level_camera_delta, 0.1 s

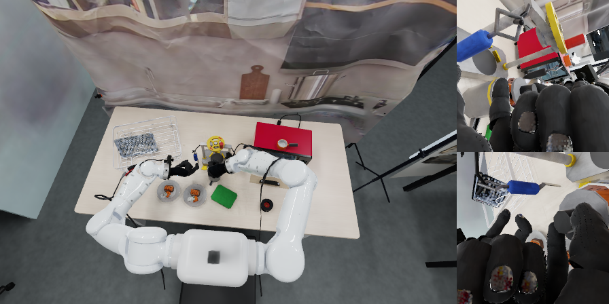R -67 1152 507, -11 88 47, 97 -2 26, 18, tips 0 -140 190, 4 -169 185, -4 -127 90, 6 -125 86, 10 -127 69. L -184 1139 534, 27 43 86, 95 0 -30, 40, tips -34 133 191, -27 179 185, -11 134 94, -1 132 79, 10 126 67. Camera 1305, 1 89 46, 100 -1 0

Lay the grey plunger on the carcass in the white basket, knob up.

R501502500499499501482t500500500i500500500l500500500 L500500500500500500503t500500500i500499500r500500500
